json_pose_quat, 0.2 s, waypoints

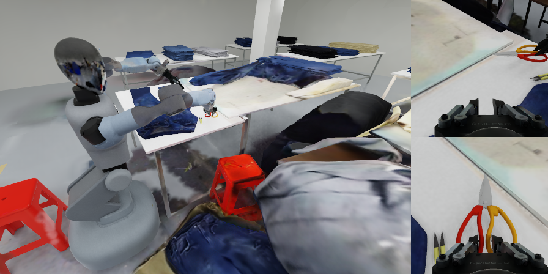R 714 8 51, 44 52 -73, 76 -65 0, 20. L 648 341 169, 54 -53 -65, -70 -71 0, 23. Camera 59 -1002 635, 43 72 -55, 86 -52 0
{"right": {"position": [0.714, 0.008, 0.051], "rotation": [0.156, -0.845, -0.388, -0.334], "gripper": 0.020}, "left": {"position": [0.648, 0.341, 0.169], "rotation": [0.158, 0.841, -0.344, 0.387], "gripper": 0.023}}

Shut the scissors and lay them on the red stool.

{"right": {"position": [0.711, -0.022, 0.056], "rotation": [0.147, -0.852, -0.370, -0.341], "gripper": 0.000}, "left": {"gripper": 0.024}}
